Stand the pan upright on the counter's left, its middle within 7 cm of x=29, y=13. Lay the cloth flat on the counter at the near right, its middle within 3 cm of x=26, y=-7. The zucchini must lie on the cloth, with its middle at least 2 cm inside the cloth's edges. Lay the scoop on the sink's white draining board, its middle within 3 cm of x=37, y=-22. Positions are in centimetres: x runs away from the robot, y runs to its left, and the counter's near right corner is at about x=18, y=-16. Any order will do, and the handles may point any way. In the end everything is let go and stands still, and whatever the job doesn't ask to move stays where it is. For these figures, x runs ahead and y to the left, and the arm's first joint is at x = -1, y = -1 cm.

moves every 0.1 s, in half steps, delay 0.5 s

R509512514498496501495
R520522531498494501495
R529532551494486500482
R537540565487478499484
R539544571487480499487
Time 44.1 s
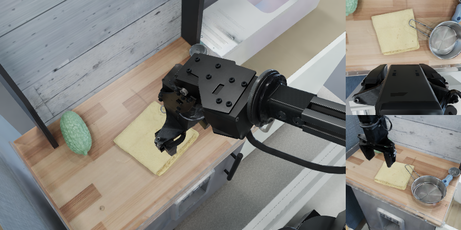C563 R503608298501600510421506439052

R534544570491484499495
R523538551494492500500
R513532536496498501500
R506516521
R502506512
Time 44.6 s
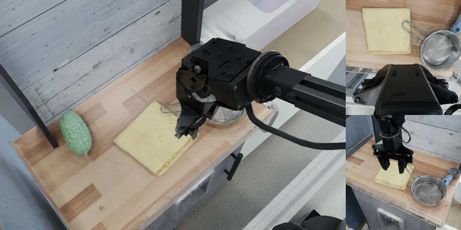C563 R509614307501600504435504424032

R499500509
R499498509
R499498509
R499500509
R500500506
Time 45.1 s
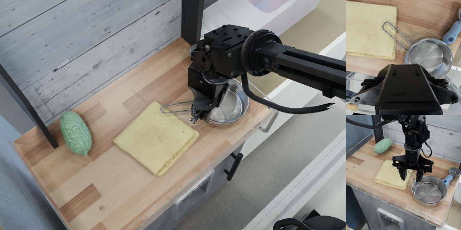C563 R513621315503600500442502419029

hold
hold
hold
hold
R502520495
R507538489498502501500
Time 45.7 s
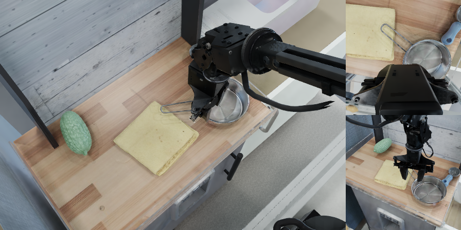C563 R513621316502600500441501419029

R508552486
R509556488497502497500
R505544492
R504532492
R502518495497500497471
R502510495495500498471
R502504495497500499485
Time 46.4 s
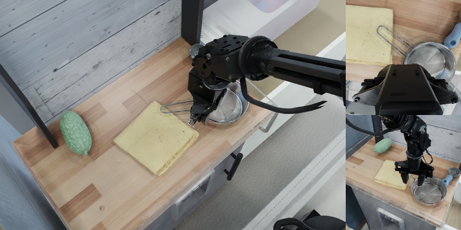C563 R512628316499600502440502420029

R502504493497500499493
R504504492497500499493
R504504492497500499493
R502502493
R502502495
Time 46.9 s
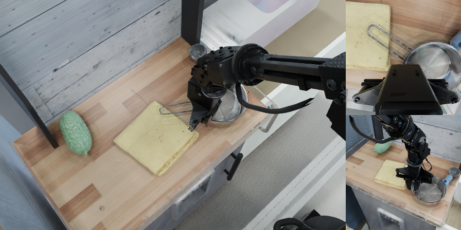C563 R513633316500600502440502420007

R502502495
R502502495
R501502497
hold
R501502497
hold
R496472501
R491442505
R453434481503508501494
R413440461507514502494
R385458442508514504494
R378480434508522504494
R376488428507526502494
R373490427507524502494
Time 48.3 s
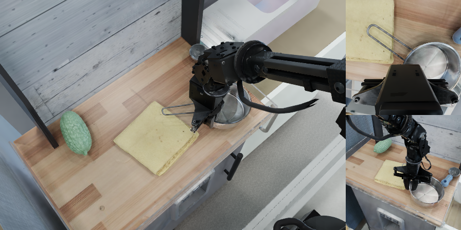C563 R513629314503600496437499423006

R375492427507522502494
R378492423505520502494
R402512442505510502494
R425532459505502502494
R460538483
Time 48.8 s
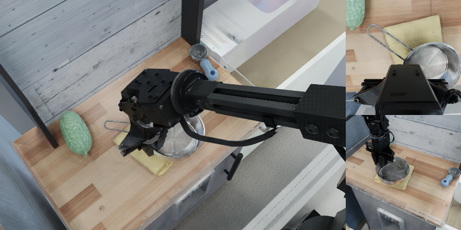C563 R487624298501600498417500444006

R480532497504496505494
R489512504504496505522
R487500505504498505522
R491498503503498503516
R491492503503498503500
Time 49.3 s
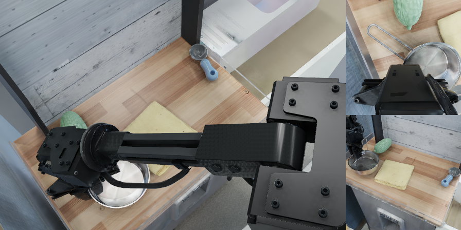C563 R467629283503600498409502458006

R489492504504498505500
R491492503504498505500
R491492503
R494494502
R496496500
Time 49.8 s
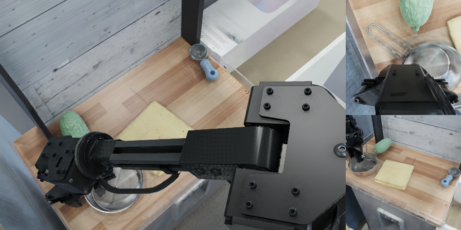C563 R465632283502600498409501458027

R496496501
R496498500
R497498499
R496468500
R494438502
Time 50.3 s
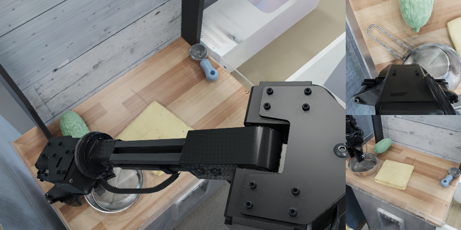C563 R465632283502600499410501457027

R526426529500496500507
R560432554501494502507
R590460576500494500519
R611486593499494496516
R609500588499494496511
R600502581497496499500
R570514557
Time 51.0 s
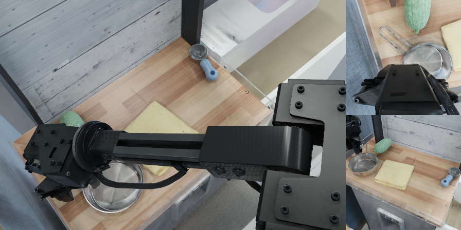C563 R466622285500600500412500452031

R545526537498504501500
R524520514
R513510501
R508506497
R505506496
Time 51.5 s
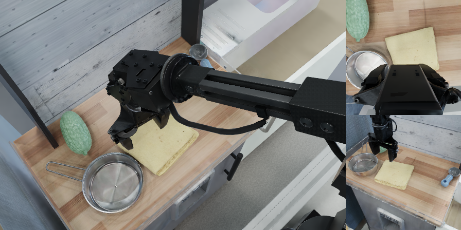C563 R489619305502600501418502443050

R505504496
R506504498
R504504499
hold
hold
hold
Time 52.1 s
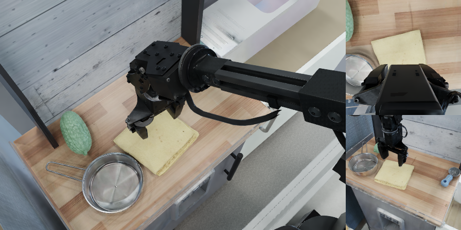C563 R492621309501600502418502443050

hold
R503520497
R505540496
R507556495
R503562497
R503554497
R505544496
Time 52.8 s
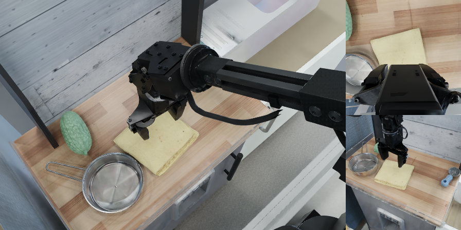C563 R493621309500600501417501444050

R505526496
R503514497
R509508501
R515504505
R533504515499498498500
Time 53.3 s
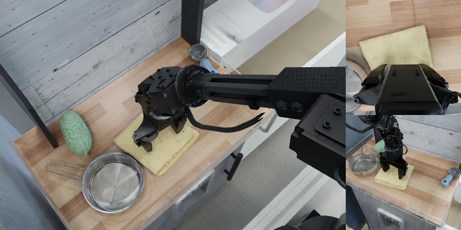C563 R493634308500600501417501444050

R551504524499496498500
R570506530499496496500
R580506532499496496500
R576504532499498498500
R572506529497498499500
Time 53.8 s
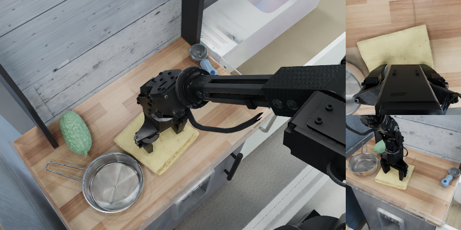C563 R494635309499600501418500442050

R554506521
R542506515
R521490510
R507476508
R500480506
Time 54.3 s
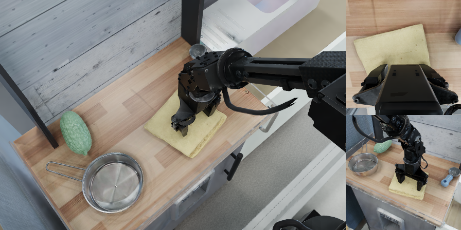C563 R509635317499600502422501437050

R496490508
R498492507
R498492507
R498492505
R498492505
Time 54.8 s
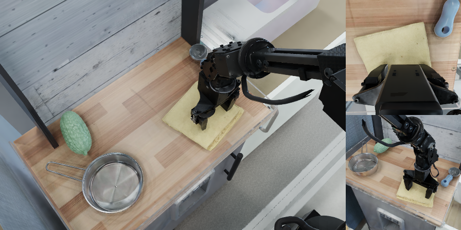C563 R516634319501600498421499439050

R500494504
hold
hold
hold
hold
R495478504
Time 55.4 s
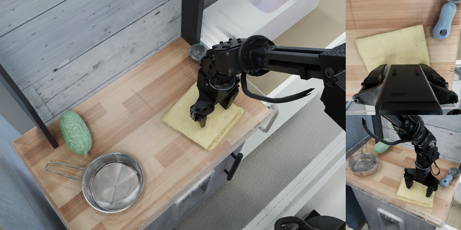C563 R516634320500600499421500438050

R491456503
R463436497504498500500
R437428485505496502500
R400454473506490504500
R381482467507490506500
R373498461504488505500
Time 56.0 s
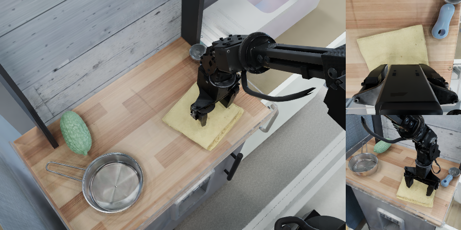C563 R516631320501600498421500438050

R375506461503488503500
R373508461503488501500
R374510463503488501500
R385514466503490501500
R398516467503492501500
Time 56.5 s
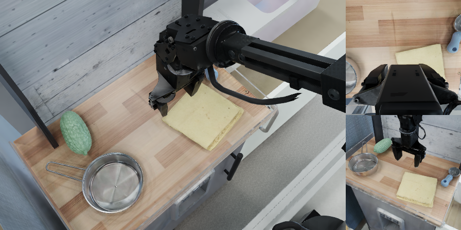C563 R496618317497600504422500438050

R427522476500494500500
R451526482
R477522489
R491512493
R498508494
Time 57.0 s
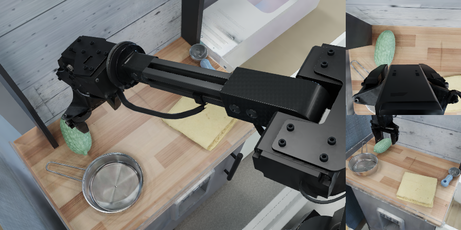C563 R467618310493599508426500433051

R498506494
R498506494
R498506494
R498506494
R499504496
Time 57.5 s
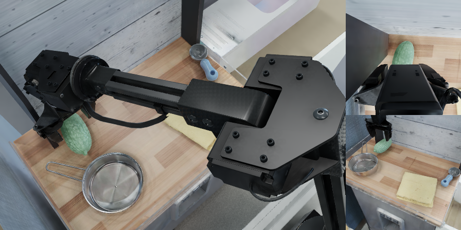C563 R458621308492599508427500432051

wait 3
R503518497500498500500
R505536496
R505550496502498499500
R503558497
R501544497
R501532497
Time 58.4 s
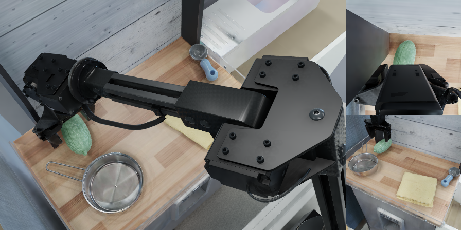C563 R458622307493599507427500431051

R500518500501500502460
R500508500501498502460
R502504499498498501460
R502504499498500501460
R501504497500500500460
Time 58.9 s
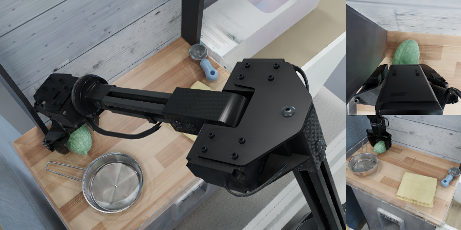C563 R458631307493599508428501430051

R504506499
R502504499
R501504497
hold
hold
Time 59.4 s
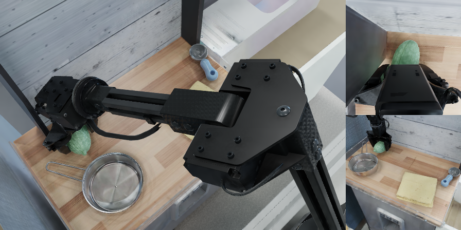C563 R458632307493599509428501430045

R506474504
R507446508
R547438517
R581436528
R614456533
R628472536500506504490
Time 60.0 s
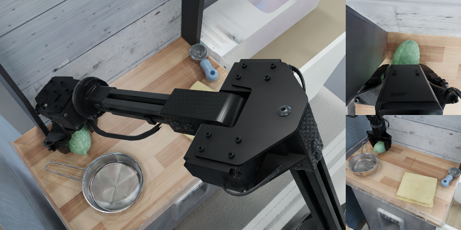C563 R458632307492599509428500430045

R631484533500506504490
R629484533501508504490
R631490531501508504490
R628494530501506504490
R600518523503508503490
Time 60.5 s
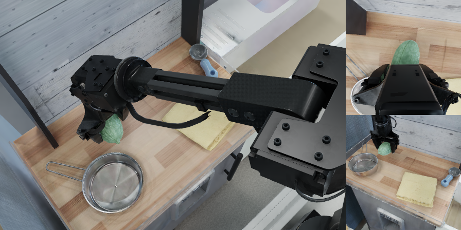C563 R476624310495600507432502427045

R571536519503508503490
R533538509
R512530509
R500514506501504502514
R500502506501502502508
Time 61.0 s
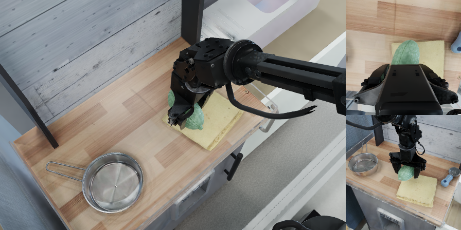C563 R507625316495600506432501427045

R501502504498502501507
R500498504
R500496506
R500496506
R500496504
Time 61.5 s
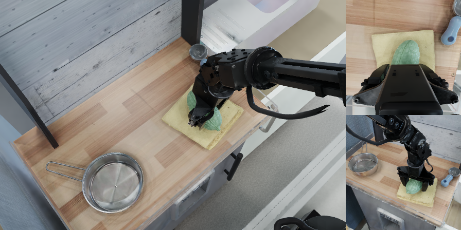C563 R513631318494599508431502428047

R499498503
hold
hold
R496470508
R494444513
